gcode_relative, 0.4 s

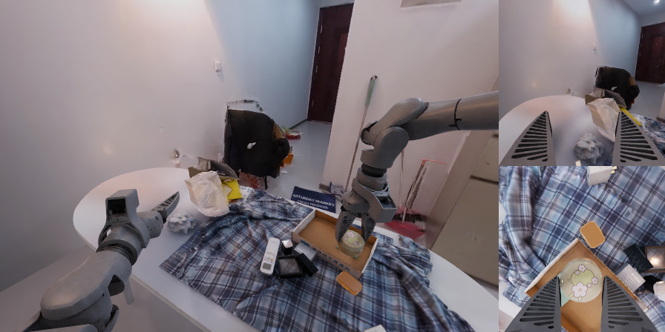R 340 -300 106, 1 1 -100, -3 100 1, 76. L 360 300 255, 97 15 -17, 15 -99 0, 119. Base. Camera -123 25 605, 89 0 -46, -1 -100 -1

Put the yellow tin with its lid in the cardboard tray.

T1 G91 G1 X42.3 Y-40.2 Z-21.9 A-0.1 B-0.1 C-0.4 S71.3
